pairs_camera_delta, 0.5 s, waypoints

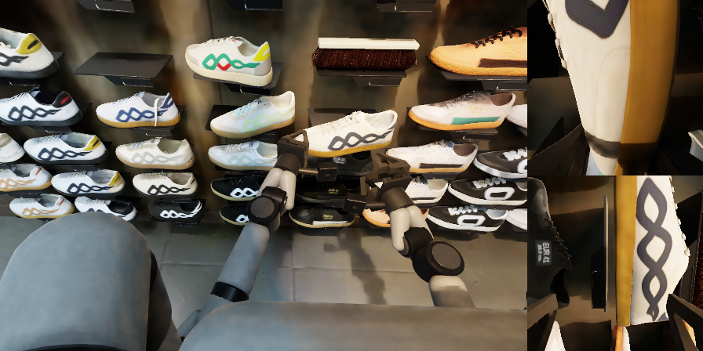R 257 -19 630, -24 -71 66, 0 -68 -73, 88. L 98 -93 667, 40 -68 61, 4 68 73, 38. Base. Camera 622, 0 -68 -73

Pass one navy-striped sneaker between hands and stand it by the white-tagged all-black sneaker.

R: position x=+0 y=+0 z=+0 grip=+1 | L: position x=+13 y=-7 z=+0 rotation rx=+0.0 ry=-0.2 rz=-1.1 grip=-21
